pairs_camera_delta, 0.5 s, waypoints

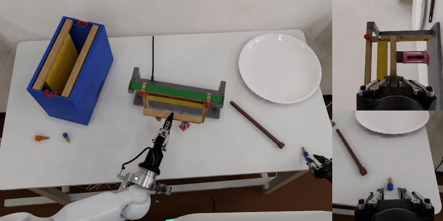R 490 159 1079, -11 -26 96, 98 -17 7, 32. L 18 19 1023, 37 -88 29, 2 33 94, 14. Camera 1081, 0 -40 -91

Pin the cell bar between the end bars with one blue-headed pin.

R: position x=-3 y=-5 z=+22 rotation rx=+0.1 ry=+0.1 rz=+0.5 grip=-1 | L: position x=+0 y=+0 z=+0 grip=-14
